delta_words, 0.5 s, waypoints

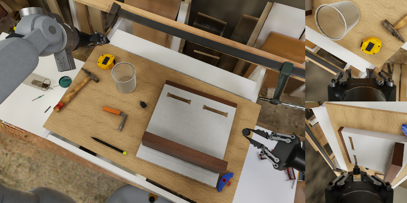R 260 600 146, -55 58 60, -47 38 -80, 18. L -173 661 487, 31 80 51, -94 35 2, 38. Camera 1161, 0 93 37, 100 0 0

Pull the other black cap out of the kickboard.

R right 18 down 68 away 7 tipnear 13 ccw 23 tipright 21 close 18 L left 56 down 6 near 58 tipnear 23 ccw 22 tipright 7 open 1
